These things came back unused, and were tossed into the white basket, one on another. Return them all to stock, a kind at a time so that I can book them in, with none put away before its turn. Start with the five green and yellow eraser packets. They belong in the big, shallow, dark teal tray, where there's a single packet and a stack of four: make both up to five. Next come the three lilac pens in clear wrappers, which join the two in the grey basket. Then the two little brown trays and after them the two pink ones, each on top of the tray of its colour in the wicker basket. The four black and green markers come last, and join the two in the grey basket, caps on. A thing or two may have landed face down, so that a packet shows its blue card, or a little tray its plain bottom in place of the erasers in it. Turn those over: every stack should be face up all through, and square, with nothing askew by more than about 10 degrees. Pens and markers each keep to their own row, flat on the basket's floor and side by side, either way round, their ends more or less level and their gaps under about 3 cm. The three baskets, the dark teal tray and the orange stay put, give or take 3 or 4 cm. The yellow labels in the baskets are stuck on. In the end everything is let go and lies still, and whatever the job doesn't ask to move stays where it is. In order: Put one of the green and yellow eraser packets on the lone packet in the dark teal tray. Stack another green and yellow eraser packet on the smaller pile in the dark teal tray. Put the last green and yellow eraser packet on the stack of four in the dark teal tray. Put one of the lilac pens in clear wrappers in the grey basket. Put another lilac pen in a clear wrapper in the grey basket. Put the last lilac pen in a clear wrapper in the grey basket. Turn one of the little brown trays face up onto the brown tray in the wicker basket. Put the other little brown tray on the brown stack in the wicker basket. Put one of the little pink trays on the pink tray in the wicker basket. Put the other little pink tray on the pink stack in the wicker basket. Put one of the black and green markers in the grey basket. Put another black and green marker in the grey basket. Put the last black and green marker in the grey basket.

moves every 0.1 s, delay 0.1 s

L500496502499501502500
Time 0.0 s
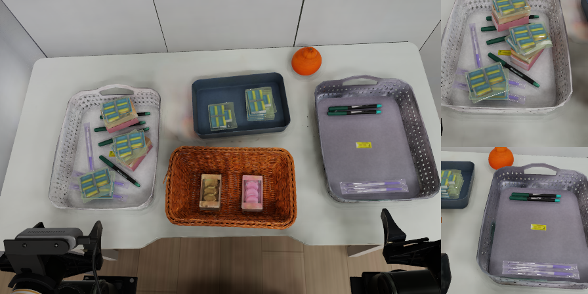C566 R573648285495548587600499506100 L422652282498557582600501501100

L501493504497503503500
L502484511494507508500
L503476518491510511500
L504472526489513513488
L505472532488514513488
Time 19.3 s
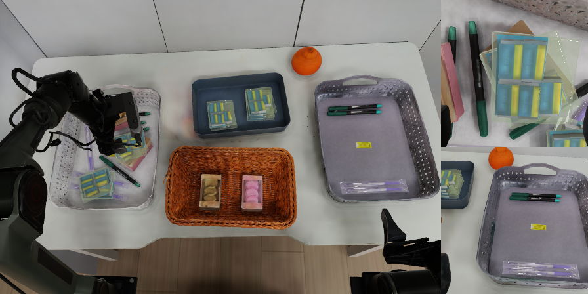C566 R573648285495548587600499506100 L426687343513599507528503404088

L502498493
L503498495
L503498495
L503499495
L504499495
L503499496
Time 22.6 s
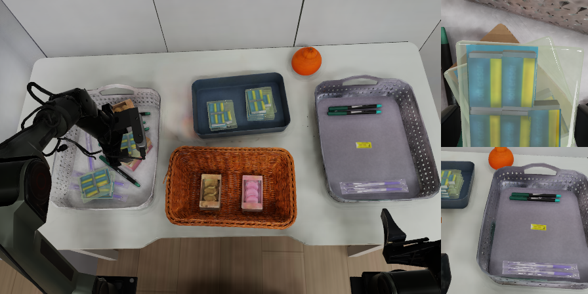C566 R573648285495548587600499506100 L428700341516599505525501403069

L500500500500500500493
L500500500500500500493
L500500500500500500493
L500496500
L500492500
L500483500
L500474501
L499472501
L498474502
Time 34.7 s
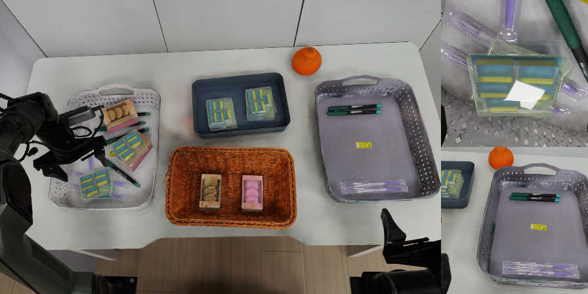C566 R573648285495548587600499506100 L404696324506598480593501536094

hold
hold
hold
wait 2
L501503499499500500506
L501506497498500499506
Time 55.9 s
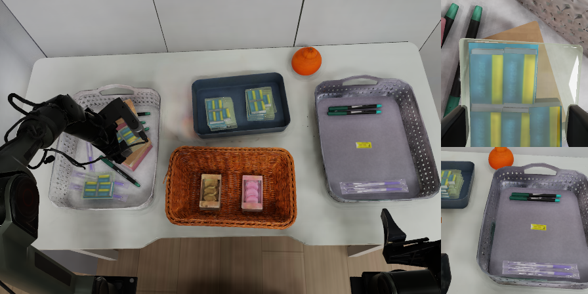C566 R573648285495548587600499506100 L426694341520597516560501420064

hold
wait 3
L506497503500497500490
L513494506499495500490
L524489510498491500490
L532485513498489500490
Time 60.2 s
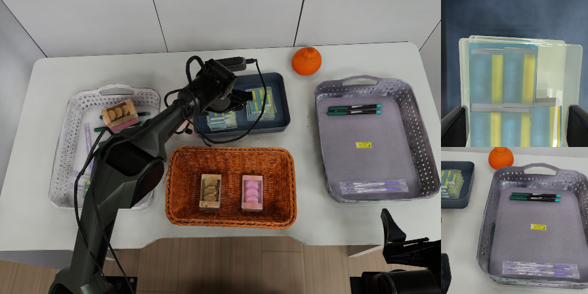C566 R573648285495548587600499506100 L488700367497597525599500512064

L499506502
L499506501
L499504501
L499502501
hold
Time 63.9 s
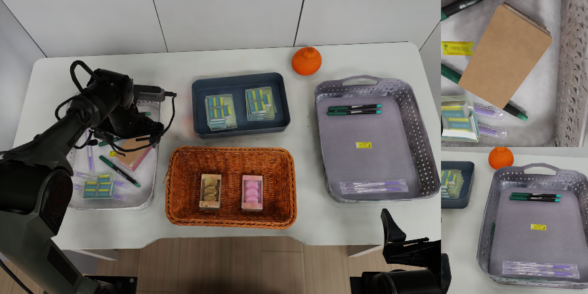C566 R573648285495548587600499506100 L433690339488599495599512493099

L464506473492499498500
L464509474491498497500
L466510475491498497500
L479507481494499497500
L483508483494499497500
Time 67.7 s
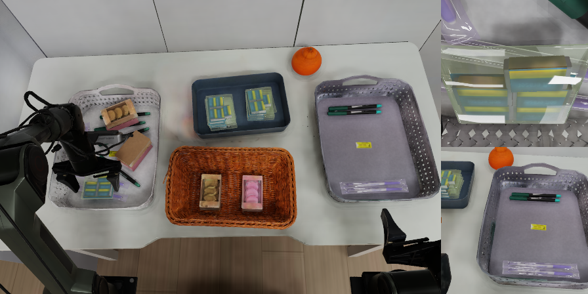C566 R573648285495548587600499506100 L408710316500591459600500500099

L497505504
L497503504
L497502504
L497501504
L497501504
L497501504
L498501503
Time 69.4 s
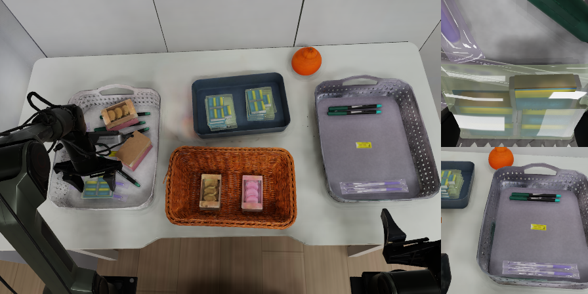C566 R573648285495548587600499506100 L407712317500592460600501501076

L500475499506500501490
L501475498505501501490
L501480497504501500490
L501488496
L501493496
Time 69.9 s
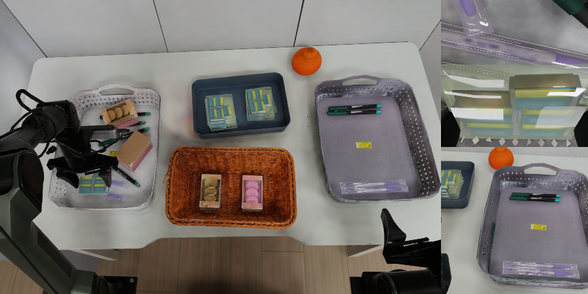C566 R573648285495548587600499506100 L407704318499594466600502501076

L501496496
L501497497
L501497497
L501497497
L501497498
L501498499
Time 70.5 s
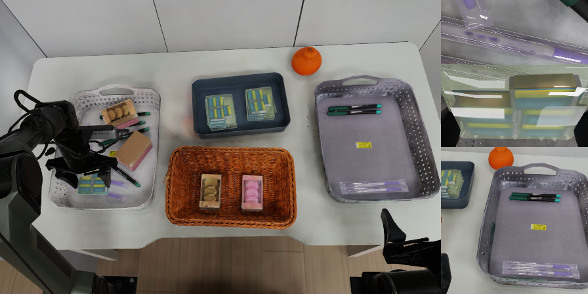C566 R573648285495548587600499506100 L407703317498594467600502501076

hold
hold
hold
L505496503502498501490
L510493506503496502490
L523485513508491503490
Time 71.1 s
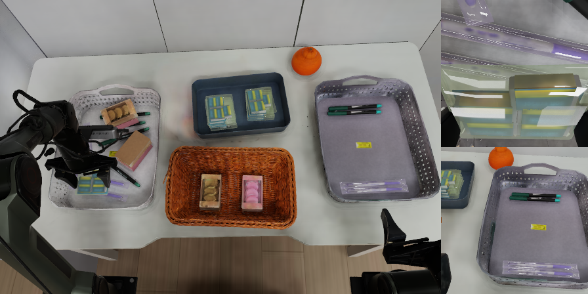C566 R573648285495548587600499506100 L407702317498594467600502501076

L535478519511487503490
L544472524514483502490
L548470527516481500490
L549469529516479498490
L550468531517479496490
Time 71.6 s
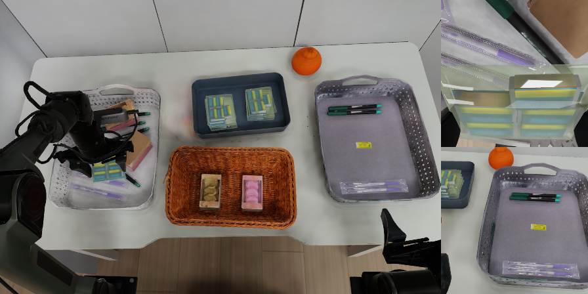C566 R573648285495548587600499506100 L419694323498598479599505516076

L547473530514480495490
L544477529512481494490
L539481526510483495490
L539484526508484494490
L541487527507484493490
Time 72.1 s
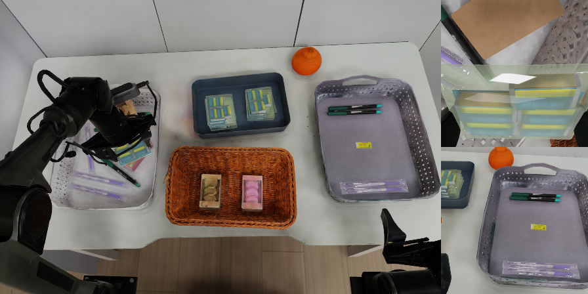C566 R573648285495548587600499506100 L437683333505600495590497542076

L541490527506484493490
L542495527504483492490
L543498527503483492490
L543498526503483492490
L544499526502483492490
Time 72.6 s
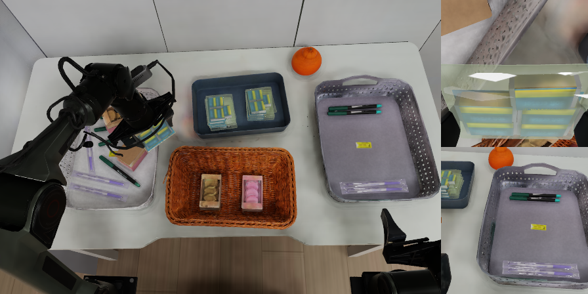C566 R573648285495548587600499506100 L452680342513599503579488560076

L545499527502483491490
L541500526501484491490
L542500525501484491490
L544500526501483491490
L540500523501484491490
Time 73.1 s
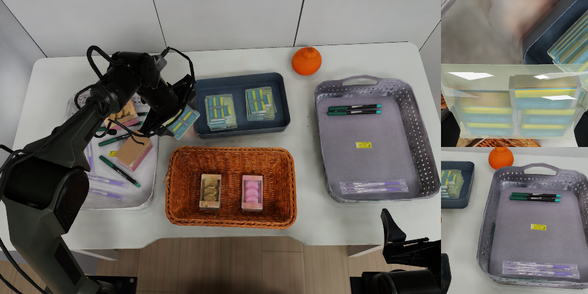C566 R573648285495548587600499506100 L467680350521598506563482576076

L541501524500483491490
L543502525499483490490
L538502522499485491490
L539504521498484490490
L541505522498483490490
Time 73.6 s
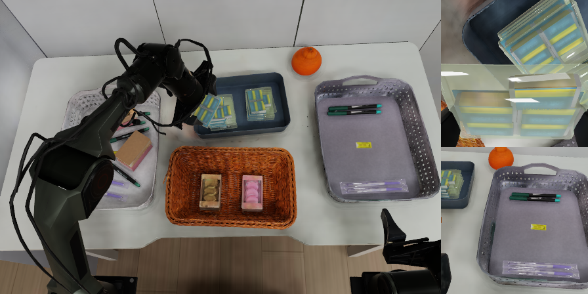C566 R573648285495548587600499506100 L481682358528596509543479588076

L537505520498485491490
L539506520498485490490
L541508522498484489490
L536506520498486490490
L538507520498485489490
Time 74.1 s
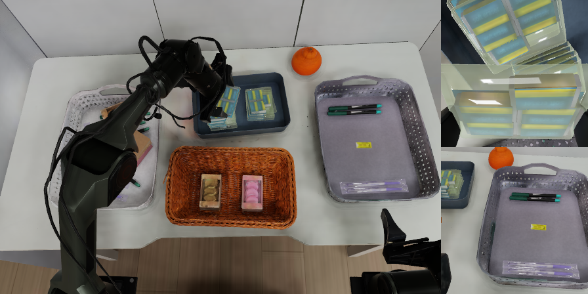C566 R573648285495548587600499506100 L494685365535593512522480595076

L540508521497484488490
L535506519498486490490
L537508518497485489490
L536508518498486489490
L532506516498487489490
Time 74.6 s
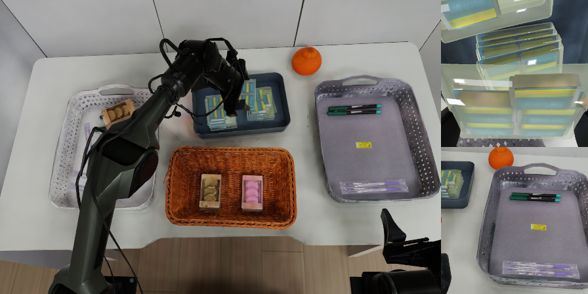C566 R573648285495548587600499506100 L506690372543589515502483598076

L527509513498490491490
L522511511499492493490
L519511509499494494490
L515507506500496495490
L512506504500497496490
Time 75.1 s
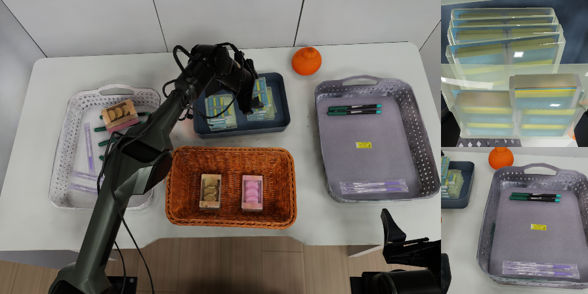C566 R573648285495548587600499506100 L513696376547586517489487599076

L510505503501498497490
L509505503501499497490
L509506503501499497490
L508506503
L508506504
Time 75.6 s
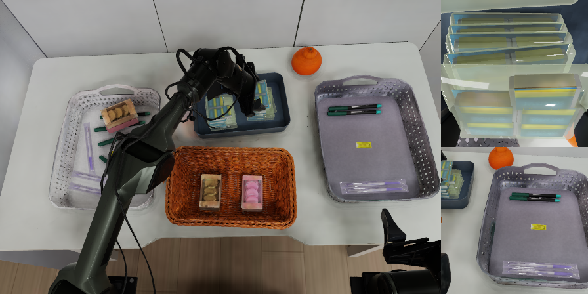C566 R573648285495548587600499506100 L513699376548586516488488599076

L507506504
L507503504
L507501503
L506500503
L506500502
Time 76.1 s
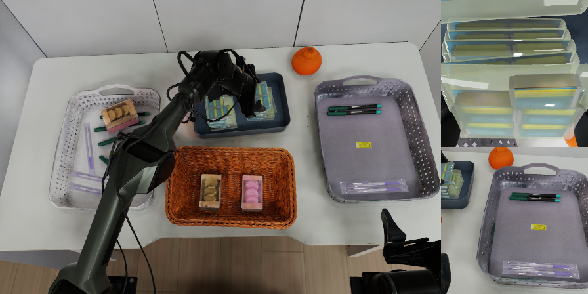C566 R573648285495548587600499506100 L514701376548586516488488599076

L506499502
L506499503
L505499502
L504499501
L503499500
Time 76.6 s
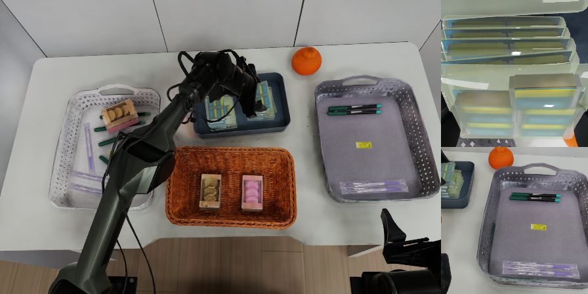C566 R573648285495548587600499506100 L515701376549585517487488598076

L502499500
hold
hold
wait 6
L499501500500502501490
L499501499500504501490
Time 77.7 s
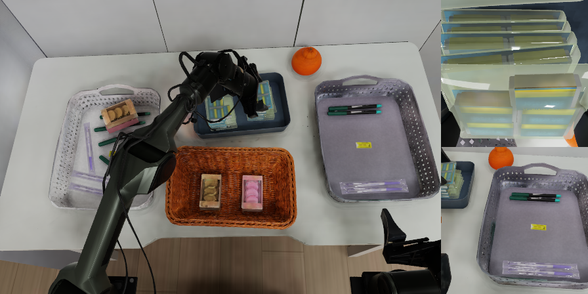C566 R573648285495548587600499506100 L516701377550585518487487598076

L498501498499505501490
L497501497499506501490
L497501498499504501516
L496501500499502500516
L496501501499500500510
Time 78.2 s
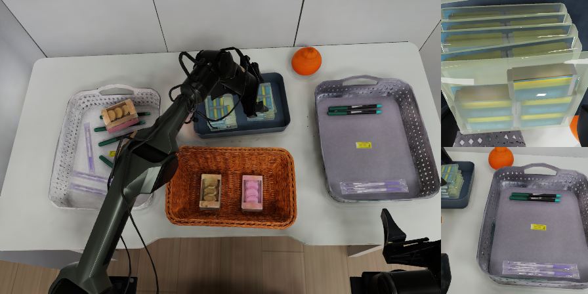C566 R573648285495548587600499506100 L516700376551585515493486599085

L496503500
L496504500
L496504500
L497501499
L498497499
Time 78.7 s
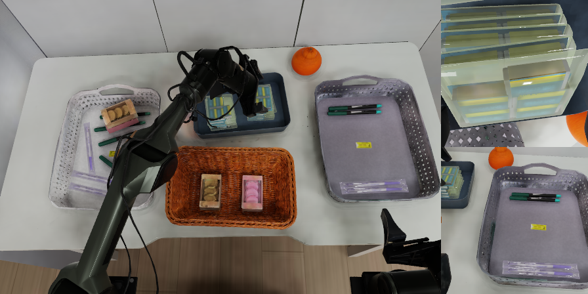C566 R573648285495548587600499506100 L515700377551585515493487599090

L499489499501499500500
L499481499502499499500
L490474496503500501500
L482469494504501503500
L472471490504503505500
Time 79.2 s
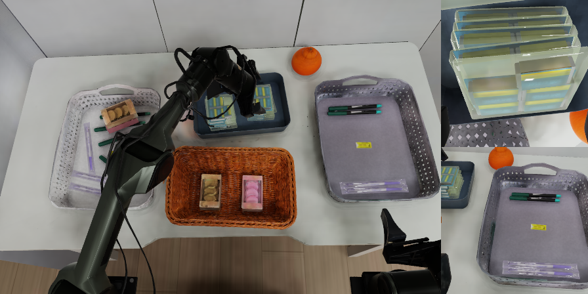C566 R573648285495548587600499506100 L513696374549586513494488599090

L464476488503504507500
L461482487503504508500
L460486486503504508460
L460489485503505508460
L459490485503505508460
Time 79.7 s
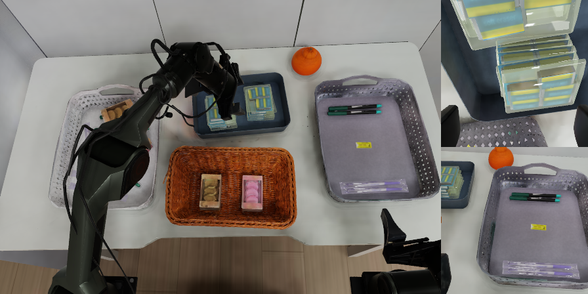C566 R573648285495548587600499506100 L499689367542590510501488599066

L472492491503503506470
L472494491503503506483
L468495488502504506495
L461496485501505508500
L472496491502503506500
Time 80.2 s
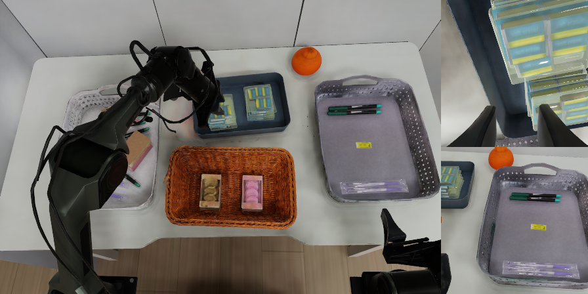C566 R573648285495548587600499506100 L487687360535593508508489599027

L470497490502503506500
L466498486501503506500
L461498482501504507500
L472497490502503505500
L471497490502503505500
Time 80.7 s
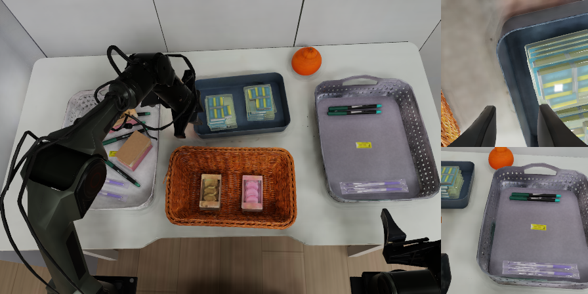C566 R573648285495548587600499506100 L473686353528596505513491599027

L467498488502503505500
L461498484501504506500
L471498490502503505500
L469498490502503505500
L466499487501503506500
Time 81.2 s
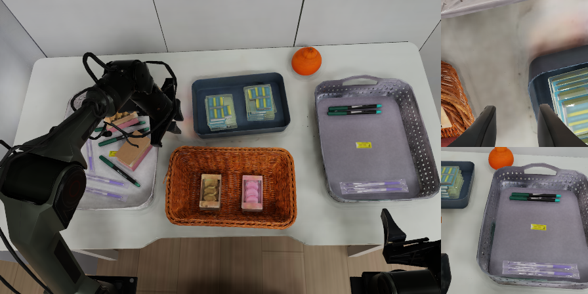C566 R573648285495548587600499506100 L461686348523597503517493598027

L461499483501503506500
L471499489501502505500
L470499488501502505500
L466499487501502505500
L461499482501502506500
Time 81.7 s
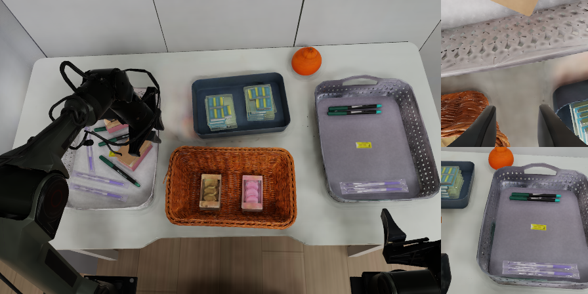C566 R573648285495548587600499506100 L449686341518598501520495598027

L470499488502502505500
L470499489502501505500
L467499487501501505500
L461500484501501505500
L470500489501501505500
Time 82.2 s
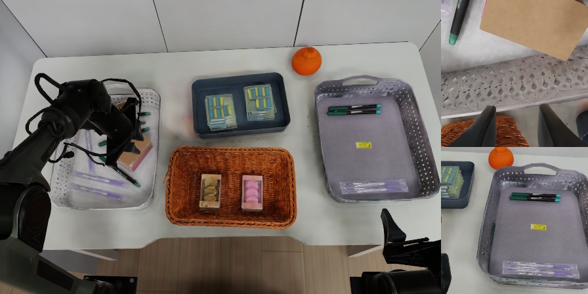C566 R573648285495548587600499506100 L438686335514599500522497598027

L470502488500501505500
L467504486499501505500
L461506482498501505500
L470505488499501504500
L472508488498501504500
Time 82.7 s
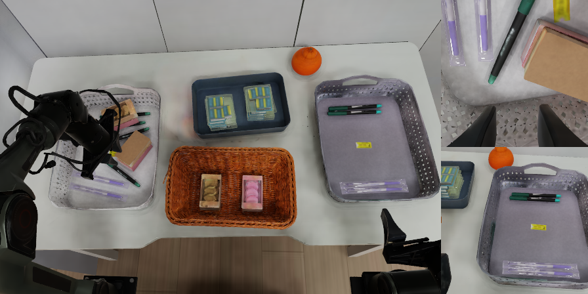C566 R573648285495548587600499506100 L423687328509600497521501598027

L470513487496501504500
L466516484494501504500
L473513488496501504500
L477516489495502503500
L479517490494502502500
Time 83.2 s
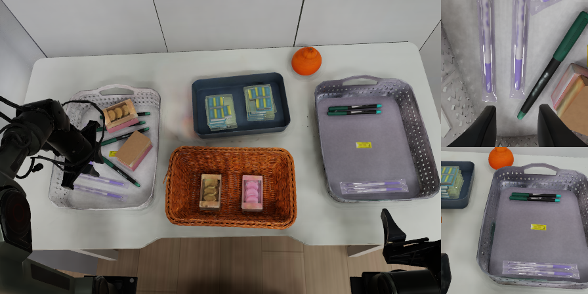C566 R573648285495548587600499506100 L412691323505599491521507598027

L480518490494502502500
L481515490495501502500
L485513492496501502500
L487511494497501501500
L490510494497501501500
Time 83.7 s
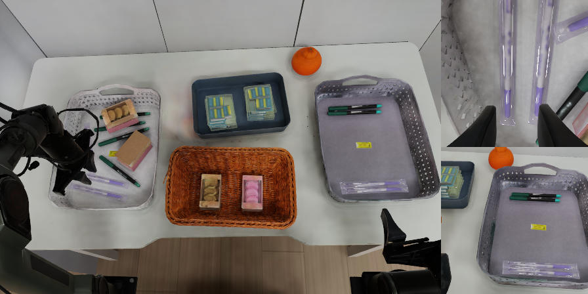C566 R573648285495548587600499506100 L406696320505599485522514597027

L491509495497501501500
L491508495497501501500
L491508495497501501500
L491508495497501501500
L493506497
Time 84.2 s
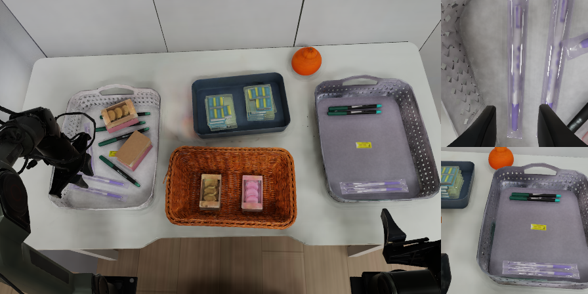C566 R573648285495548587600499506100 L403699318505598482522517596027

L495504498
L496502499
L496502499
L497502499
L497502499
L498502500
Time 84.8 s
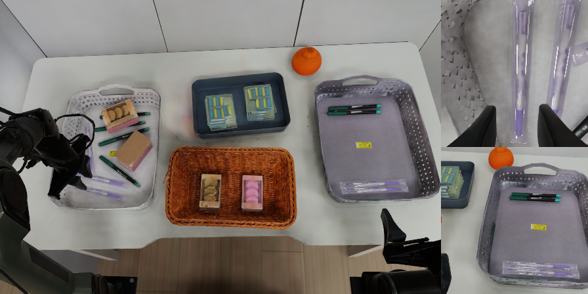C566 R573648285495548587600499506100 L402700318505598480522518596027

L498501500
hold
hold
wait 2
L500504500
L501507499
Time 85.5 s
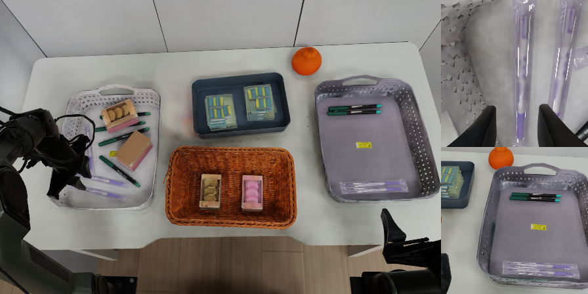C566 R573648285495548587600499506100 L402700318504598480523518596027

L501515498
L501522496
L501526495
L501527495
L501523497
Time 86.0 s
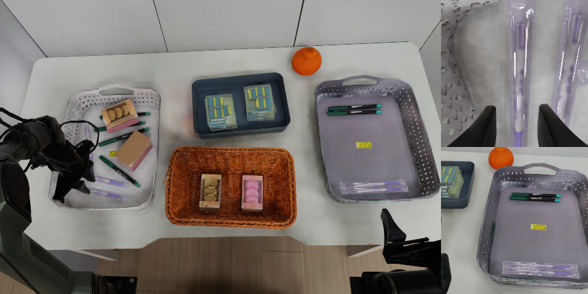C566 R573648285495548587600499506100 L402708317504598480523518596027

L500520498
L500514499
L500510499
L501505498
L501502498
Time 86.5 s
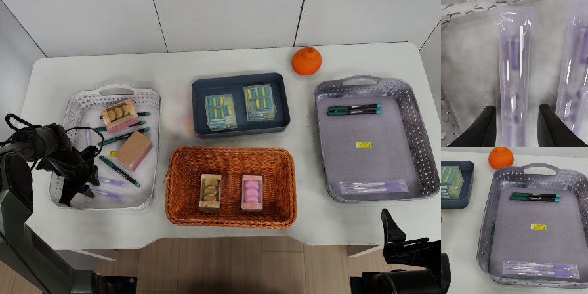C566 R573648285495548587600499506100 L402714317504598481523518596027

L501502497
L501502497
L501502497
L501502497
L501502497
L501502497
L501502497499500500474
L501502497499500500474
L501501497499500500488
L501500497499500500493
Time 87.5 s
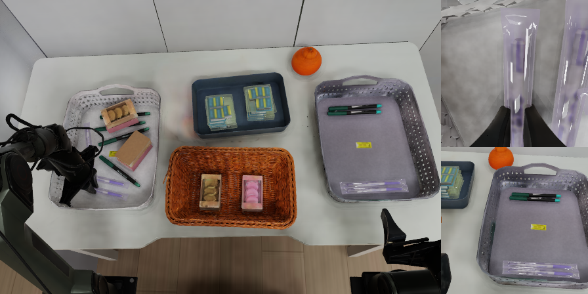C566 R573648285495548587600499506100 L402714317504598482523517596008

L501500497499500500493
L501501497499500500493
L501496497
L501492497
L501483496
L501473497
L500472499
L500474502
L499482505
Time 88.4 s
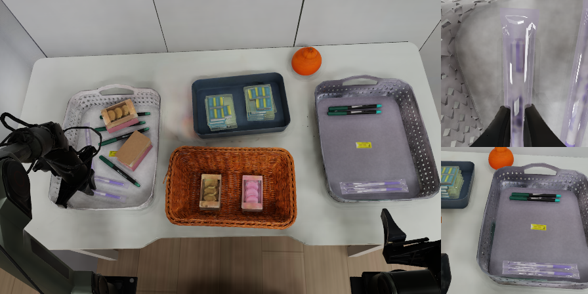C566 R573648285495548587600499506100 L402710315504598479523520595008

L499487506
L499490506
L499491506
L499491506
L499493505
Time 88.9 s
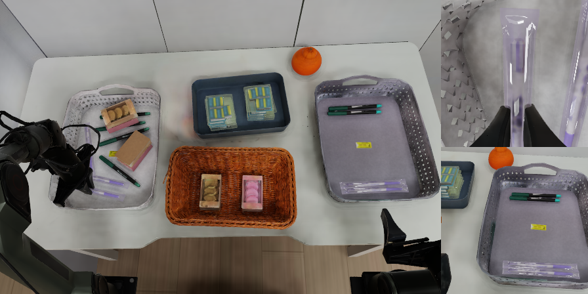C566 R573648285495548587600499506100 L402707315504598479523520595008

L499495503
L500498501
hold
hold
hold
R497501503501500503460 L504497502503499499493
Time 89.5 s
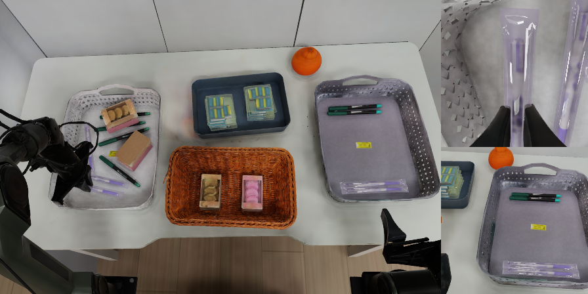C566 R573648285495548587600499506100 L402706316504598480523518596008

R494501506501501505460 L507494503505499499493
R487503513502501511460 L516488505512498498493
R481504519503501517467 L524484508517497497493
R477506524503500522480 L530480511522497496493
R476505526502500524493 L533478514524497496493
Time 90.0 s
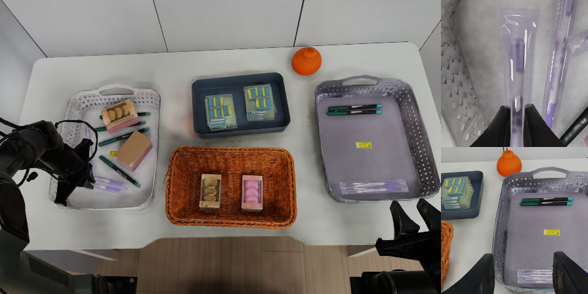C566 R569649289491545589599511505036 L406700317505600493520506598008

R476505526500499525500 L534476514525498495493
R477504525499499525500 L534476514525498495493
R478504524497499525500 L535475514526499495493
R478504523496498524500 L535474514525499495493
R484503516497499517500 L524482511518500497493
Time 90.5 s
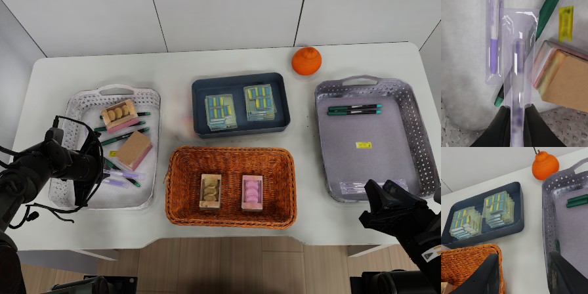C566 R560651299475541588590543505032 L420690322511596527515471595008

R486503515496499515500 L525484512516500496493
R485504516494499516500 L530484513517501495493
R486504515494499515500 L529486512516501495493
R486504514494500515500 L532488513514501495493
R486504515493500514500 L535490514513502495493
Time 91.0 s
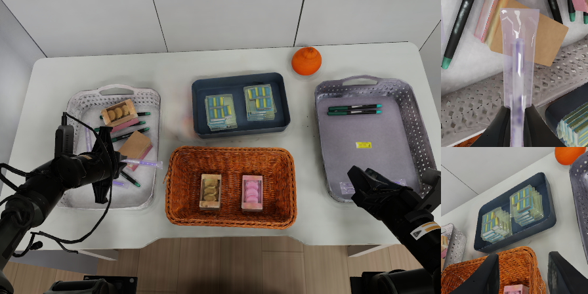C566 R553652305465541585578562502032 L432683326517586547513450586008

R485505516493500515500 L539491515513502494493
R484504516493501514500 L541493516512501494493
R484503517493501513500 L541496516510501495493
R484504517493502513500 L541500515508500496493
R489501513495502510500 L528502511505499497493
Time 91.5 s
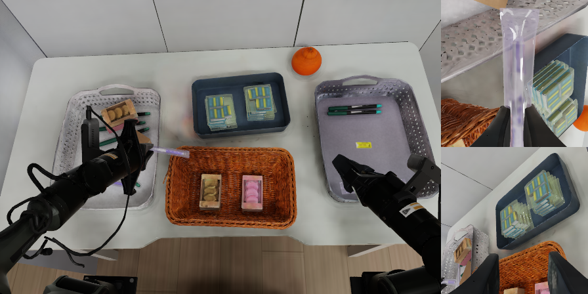C566 R547654311458542580565576493032 L449679331526576559513436576008

R488499514496503509500 L529500513505498497493
R486500517495503510500 L533498515506499498493
R483500519494504511500 L540497517508499498493
R487499515495504509500 L529497514506498499493
R487499516495505509500 L528496514506496500493
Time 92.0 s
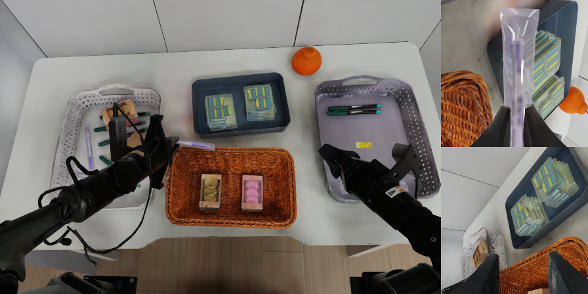C566 R541655317455543578552584483032 L463679335531570564508431572008

R485501518495506508500 L531495515507496500493
R482502521494508510500 L537495516508496500493
R487501517495506508500 L526497513507496500493
R487501517495507508500 L526494513507495499493
R484503518495508508500 L530492513507493498493
